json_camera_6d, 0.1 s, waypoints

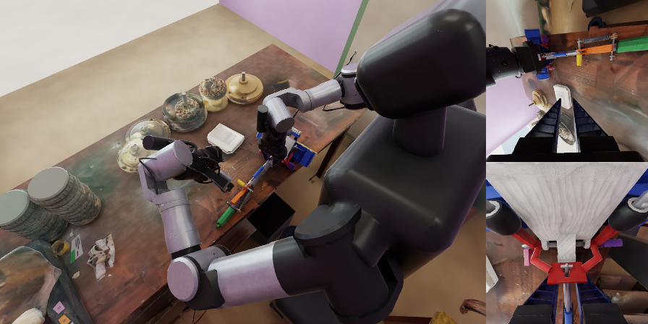R 115 1 1042, 5 52 85, 79 50 -35, 28. L -77 8 857, 43 5 90, -55 81 22, 24. Camera 910, 0 -53 -85
{"right": {"position": [0.115, 0.001, 1.042], "rotation": [0.612, -0.690, 0.387, 0.790, 0.505, -0.349], "gripper": 0.028}, "left": {"position": [-0.077, 0.008, 0.857], "rotation": [0.715, 0.591, -0.375, -0.549, 0.806, 0.222], "gripper": 0.024}}

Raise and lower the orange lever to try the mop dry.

{"right": {"position": [0.087, -0.036, 1.005], "rotation": [0.680, -0.581, 0.447, 0.731, 0.585, -0.352], "gripper": 0.001}, "left": {"position": [-0.130, -0.050, 0.811], "rotation": [0.732, 0.667, -0.140, -0.609, 0.733, 0.303], "gripper": 0.026}}
